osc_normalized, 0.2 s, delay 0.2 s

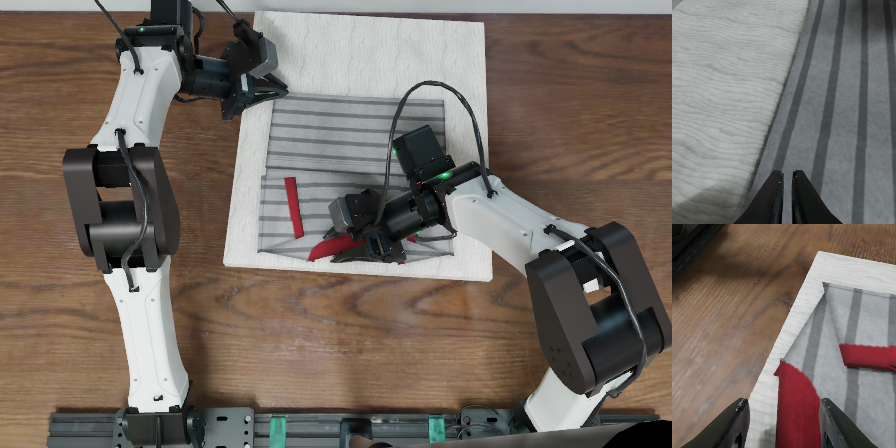R 260 34 112, -25 83 -49, 96 28 -3, 35. L 510 122 137, 15 -85 -50, -98 -18 1, 6. Camera 23 38 904, 33 -1 -95, 0 -100 1

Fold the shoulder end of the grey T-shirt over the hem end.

[-0.003, 0.000, -0.006, -0.001, 0.008, 0.008, 0.21, 0.000, 0.000, 0.000, 0.000, 0.000, 0.000, 0.86]
